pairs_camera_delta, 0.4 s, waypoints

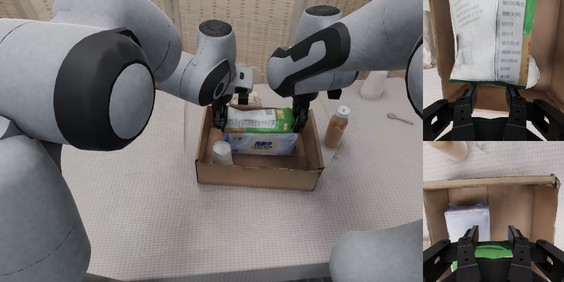R 241 -54 883, 5 64 76, -12 76 -64, 40. L 26 -68 922, 5 50 86, -11 86 -50, 40. Camera 825, -3 -65 -76

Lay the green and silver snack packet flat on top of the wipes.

R: position x=+4 y=-14 z=+27 rotation rx=-0.8 ry=-0.3 rz=+0.5 grip=-1 | L: position x=+16 y=-13 z=+3 rotation rx=-0.6 ry=+0.2 rz=+0.8
